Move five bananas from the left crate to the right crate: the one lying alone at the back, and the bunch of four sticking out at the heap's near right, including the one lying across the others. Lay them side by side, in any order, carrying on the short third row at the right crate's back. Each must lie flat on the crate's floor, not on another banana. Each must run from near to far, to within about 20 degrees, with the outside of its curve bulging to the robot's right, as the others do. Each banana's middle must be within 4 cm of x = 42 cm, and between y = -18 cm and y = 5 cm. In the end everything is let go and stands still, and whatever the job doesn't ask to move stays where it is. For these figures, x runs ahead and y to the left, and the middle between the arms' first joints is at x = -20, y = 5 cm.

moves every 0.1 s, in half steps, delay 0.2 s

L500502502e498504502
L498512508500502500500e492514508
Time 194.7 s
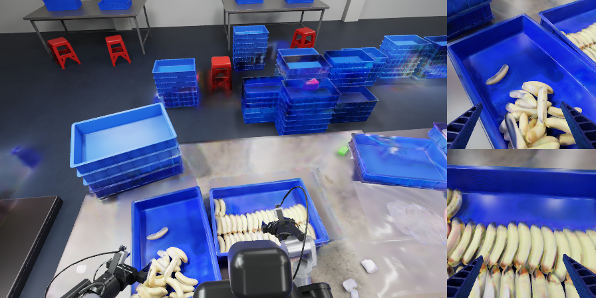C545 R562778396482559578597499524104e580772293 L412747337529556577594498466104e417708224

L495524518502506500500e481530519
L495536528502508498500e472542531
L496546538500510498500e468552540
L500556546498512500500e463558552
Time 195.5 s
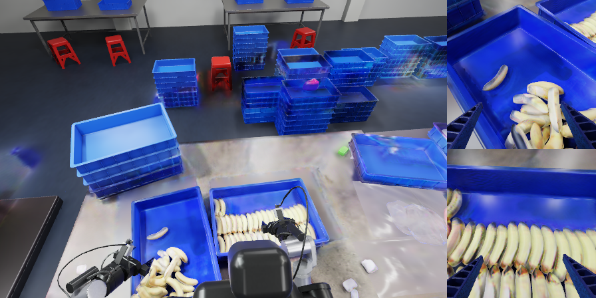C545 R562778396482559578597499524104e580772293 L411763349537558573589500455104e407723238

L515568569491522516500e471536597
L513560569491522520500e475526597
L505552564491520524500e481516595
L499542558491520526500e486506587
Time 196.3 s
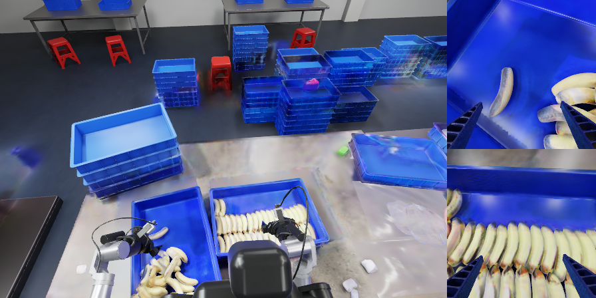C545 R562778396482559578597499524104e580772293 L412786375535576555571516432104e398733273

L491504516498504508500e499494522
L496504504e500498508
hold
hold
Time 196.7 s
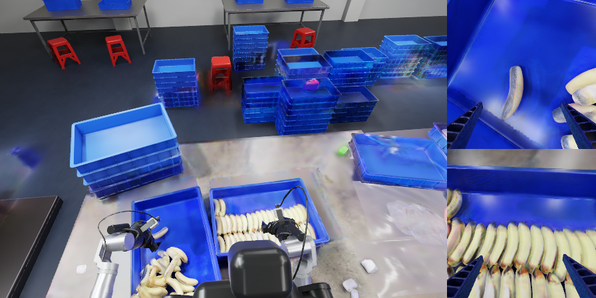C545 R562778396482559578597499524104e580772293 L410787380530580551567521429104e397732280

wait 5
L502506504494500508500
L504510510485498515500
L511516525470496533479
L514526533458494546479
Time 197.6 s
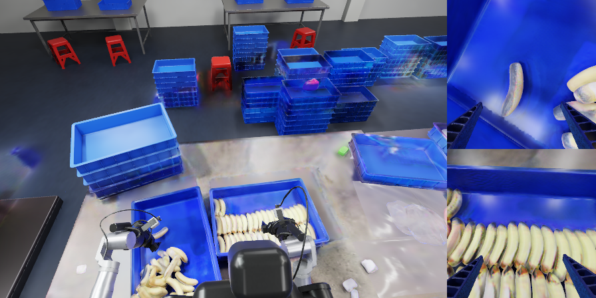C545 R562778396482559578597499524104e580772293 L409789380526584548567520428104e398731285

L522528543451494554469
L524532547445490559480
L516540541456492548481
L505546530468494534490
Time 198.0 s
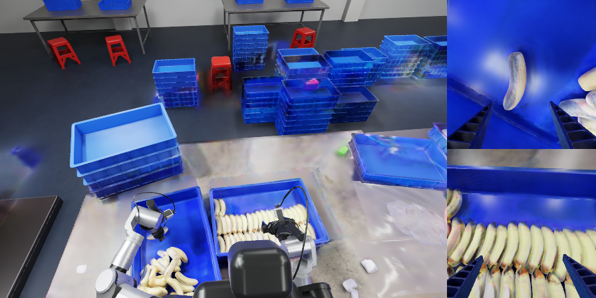C545 R562778396482559578597499524104e580772293 L411795386491598517564519426070e406729310

L484558507481494519494
L484560499492498508500
L478546495
L490536498
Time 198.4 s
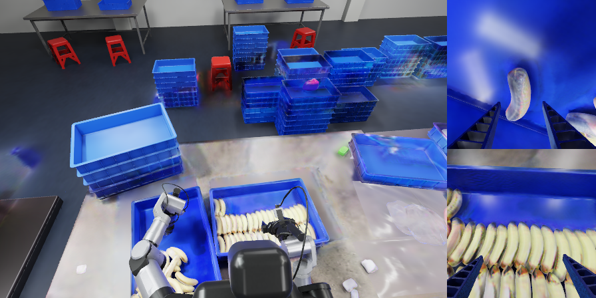C545 R562778396482559578597499524104e580772293 L412806391470595498562518424056e427730332

L494520500500498500462
L500512496500498500462
L502504500500500500472
L502504500500502498484e496492502
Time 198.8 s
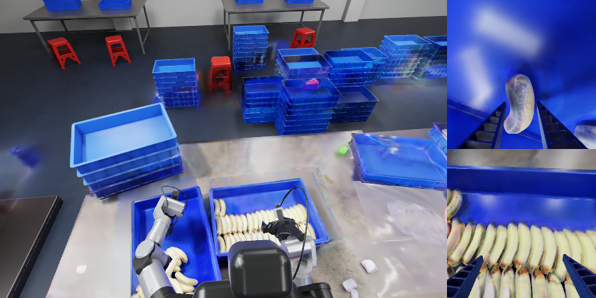C545 R562778396482559578597499524104e580772293 L409811391469595496563518424037e429732332

L502504500500500498484e494492500
L500502500500500500484
hold
hold
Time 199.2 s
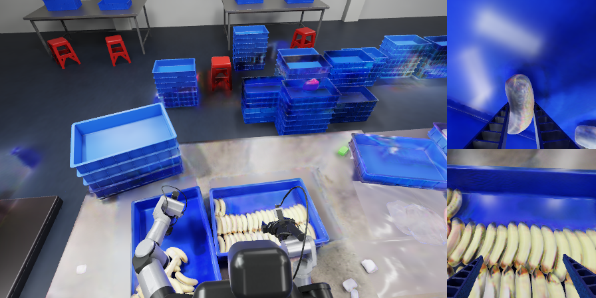C545 R562778396482559578597499524104e580772293 L409811391469595496563518424031e429731333

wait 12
R496498502500498500500 L502494500
R492498502498494500500 L502486500
R482496505498486502495e549488522 L508458498500494500490
R478492509498482502495e567482529 L516434499500488498490
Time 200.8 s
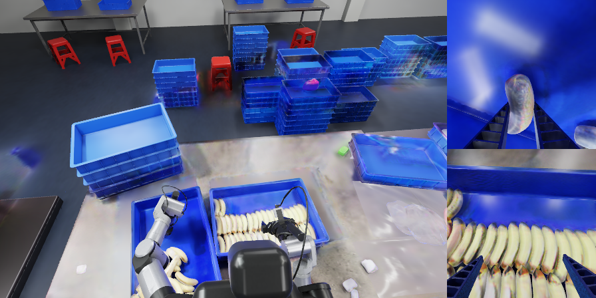C545 R561778396480560578597499525104e581772294 L409811391469595496563518424031e429731333

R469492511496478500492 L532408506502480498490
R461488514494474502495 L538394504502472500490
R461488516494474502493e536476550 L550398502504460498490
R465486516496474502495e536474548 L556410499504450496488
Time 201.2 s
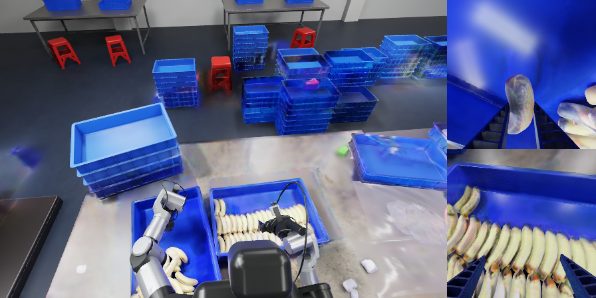C545 R554777397468561572592503539096e590769300 L413797389470595492572517433029e428725334

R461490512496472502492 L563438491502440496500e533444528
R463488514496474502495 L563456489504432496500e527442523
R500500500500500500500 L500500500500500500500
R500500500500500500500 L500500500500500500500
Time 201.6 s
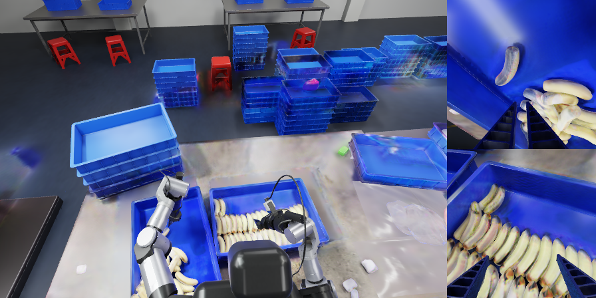C545 R545774400452563562582506557087e594765309 L426782388478596483593516468015e433716340

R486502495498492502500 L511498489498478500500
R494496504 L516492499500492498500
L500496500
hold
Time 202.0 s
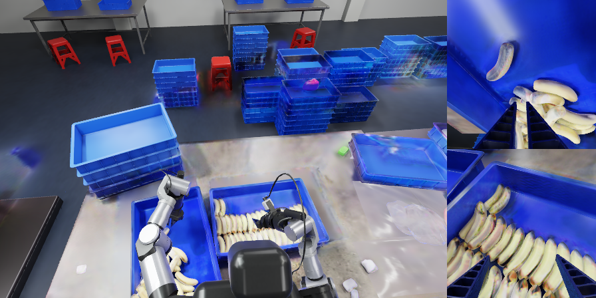C545 R544774400451563560580507559086e594764311 L428781388479596482595516474015e435714341

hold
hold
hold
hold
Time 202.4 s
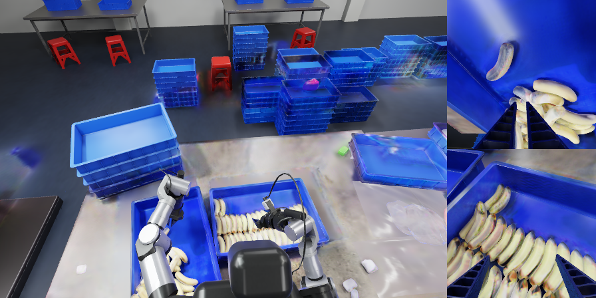C545 R544774400450563560580507559086e594764311 L428781388479596482595516474015e435714341

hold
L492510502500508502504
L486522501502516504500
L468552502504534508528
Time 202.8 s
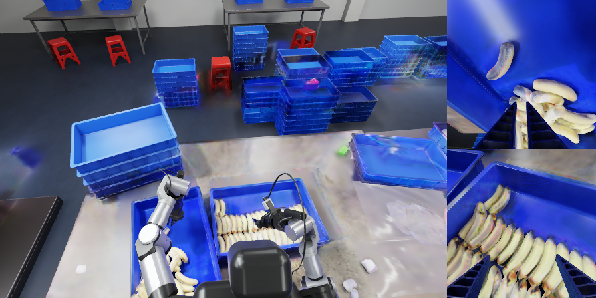C545 R544774400451563560580507559086e594764311 L428781388479596482595516473015e434714340

L454576504504550510526
L452588500502544510526e465526476
L456588498502534510513e475522481
L462576494500518506507
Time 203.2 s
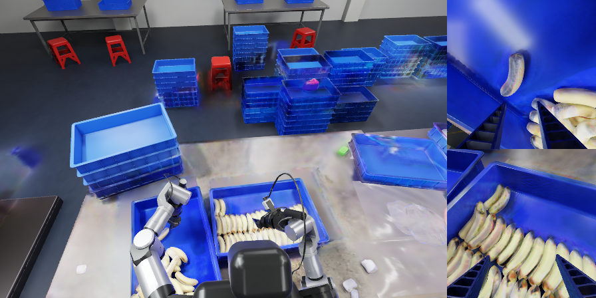C545 R544774400451563560580507559086e594764311 L421792389470595492584522450045e428719336

L472570491498508502500
L480550495
L486538495
L492520500500500500463
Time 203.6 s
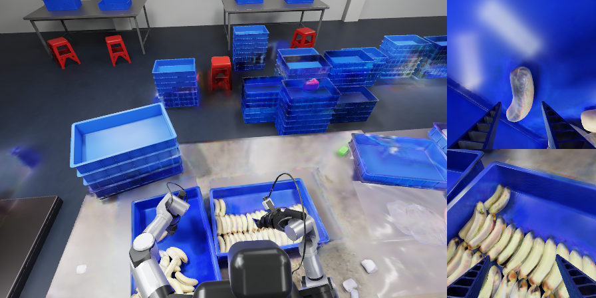C545 R544774400451563560580507559086e594764311 L414807389466594496576525440054e426723334

L496510496500498500463
L498504498500500500473
L500504498500500500484
L500504498500500500484
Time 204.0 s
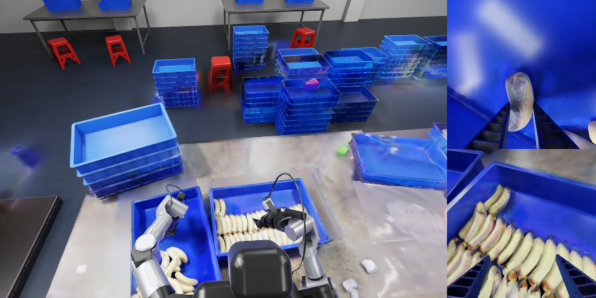C545 R544774400451563560580507559086e594764311 L413810389466594496576525441030e427725334

L500504498500500500484
L500504498
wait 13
R496500500 L500494498
R494500502500496500500 L500486498
R490498502498492500500 L506464498498496500490
R488498503498490500500 L514446503498492500490
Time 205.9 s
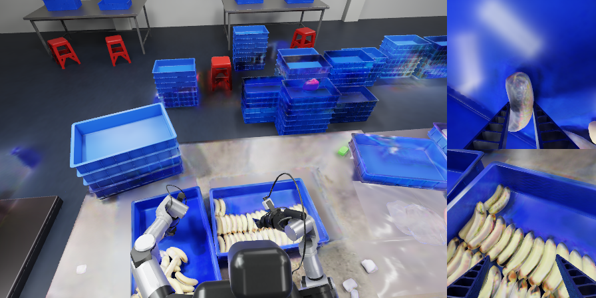C545 R544774400450563560580507560086e594764311 L412810388466594496576525441030e426724334

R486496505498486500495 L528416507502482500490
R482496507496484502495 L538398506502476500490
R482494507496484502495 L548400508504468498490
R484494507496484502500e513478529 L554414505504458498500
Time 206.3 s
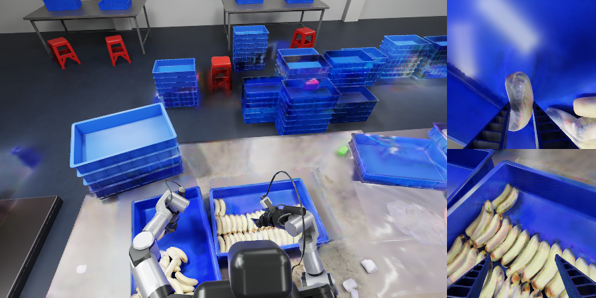C545 R541773401445564554574508567083e595762315 L416798387466594491582525448023e427720335

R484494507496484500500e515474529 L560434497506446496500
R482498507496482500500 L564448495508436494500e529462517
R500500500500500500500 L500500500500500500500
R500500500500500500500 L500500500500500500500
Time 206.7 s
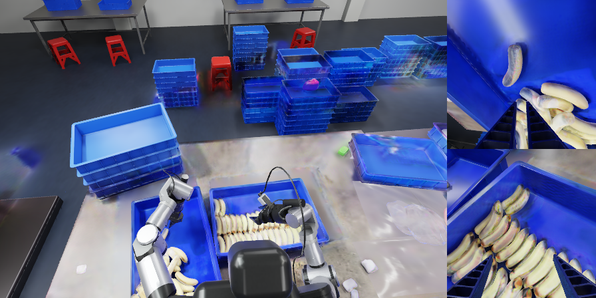C545 R537772402438564545565511575080e597758321 L427782387473595483595524482015e432713339

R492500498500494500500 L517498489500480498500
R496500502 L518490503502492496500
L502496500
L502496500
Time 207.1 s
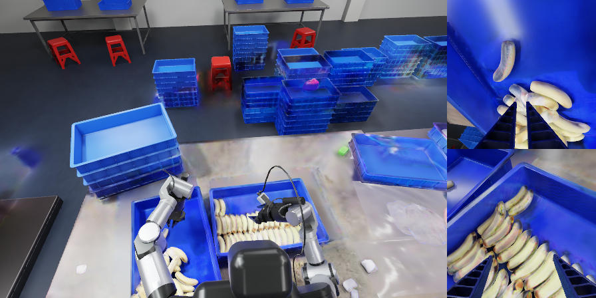C545 R537772402437564544564511576080e597757322 L429782386475595482597523488015e433711340

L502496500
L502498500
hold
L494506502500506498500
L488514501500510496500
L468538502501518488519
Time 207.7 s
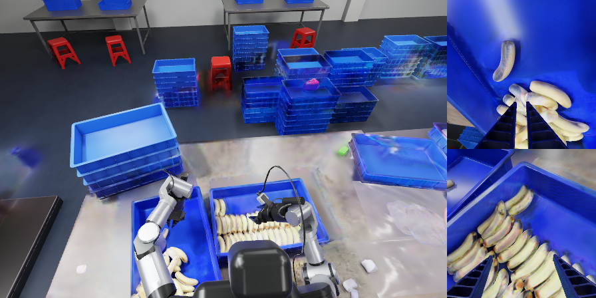C545 R537772402437565543564511576080e597757322 L429782386475595482597523487015e432711340

L454558504503528480519
L444570497503526482528e459516474
L450574498503524482518e473520481
L456576494500518490509
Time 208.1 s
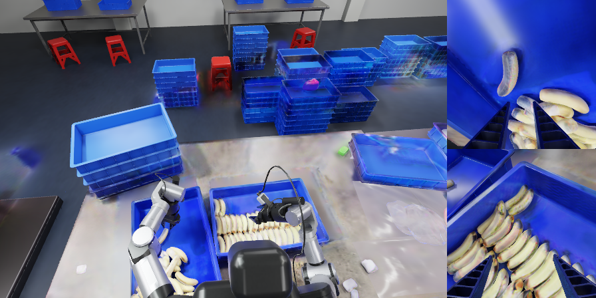C545 R537772402437565543564511576080e597757322 L422790387483598487595513472036e427714337

L464576490500508494500
L484564493
L488550491
L494534494
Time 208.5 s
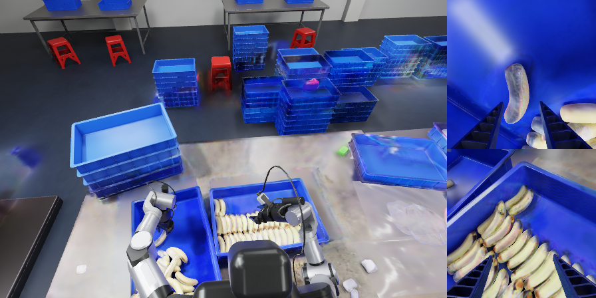C545 R537772402437565543564511576080e597757322 L415805387490599490592506461049e424719334

L492526494
L494514498500500502489
L496508498498500502489
L496504500500500502469
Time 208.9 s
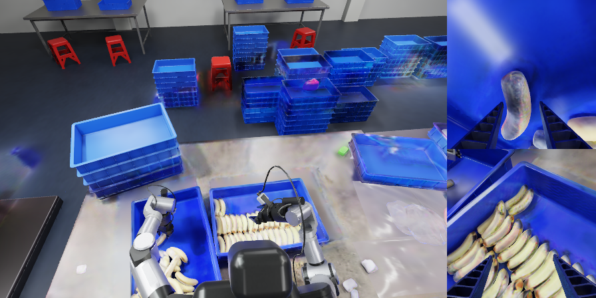C545 R537772402437565543564511576080e597757322 L415811386490599490592505461047e426723334

L498500500500500500475
L496500500500502500483
L496500500500500500483
L500500500500500500483
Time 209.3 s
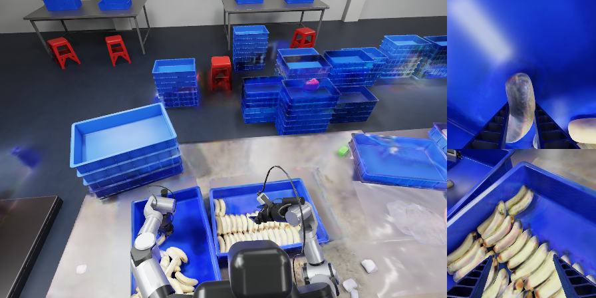C545 R537772402437565543564511576080e597757322 L414812385490599490592505461032e426723334

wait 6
L500494500
L500490500
L498478500
L500466502
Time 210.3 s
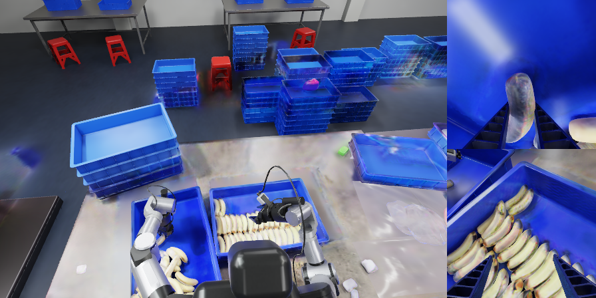C545 R537772402437565543564511576080e597757322 L414812385490599490592506461032e426723334

L502470502
L504480502
L504490502
L502494502
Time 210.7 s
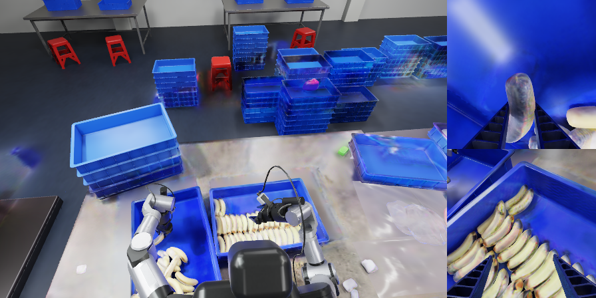C545 R537772402437565543564511576080e597757322 L414807385489599490592506461032e424720334

hold
hold
R496498498 L504488502
R492498498500496500500 L506480502500496500490
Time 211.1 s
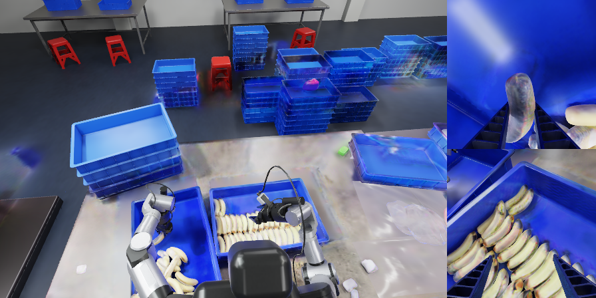C545 R537772402437565543564511576080e597757322 L414806385489599490592506461032e423719333

R478494495498490502495 L516454505502490500490
R470492493498488502495 L526432503500486500490
R461490488498486500495 L540410506502476500490
R455490486496484502500 L552404505502466500490
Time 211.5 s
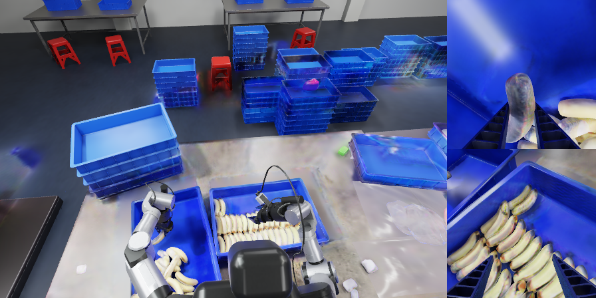C545 R534771402436565540561512579077e596756324 L416800385490599489594506466032e423717333

R449488485496482502500e495480526 L560418503502454498490
R451488486496482502500e497478526 L566436501502444498490
R457488488498484500494 L570458495500434500490
R457488488498484500494 L576474494500426500490
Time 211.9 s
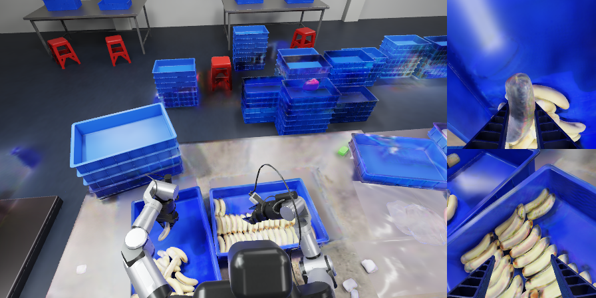C545 R526770399431566531551514585073e594753328 L427783385493599487600506497032e423710335

R455490486496482502494 L575484492500428500490
R453490486496482504500 L568484493500432498490e496480498
R453490486496484502500e487478525 L570486495500428498490e496478498
R449488485496482502500e487474527 L568488501500424502490
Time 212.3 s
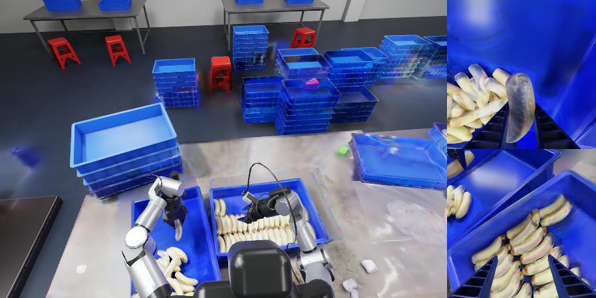C545 R518768397428567521541516590066e591749333 L442778384502599485587506550032e424708335

R455488488498484500495 L578490506500424500490
R457488488498484500495 L579490514500424500490
R451488484496482502494 L583492518500426500490
R451488484496482502500 L585492522502426498490
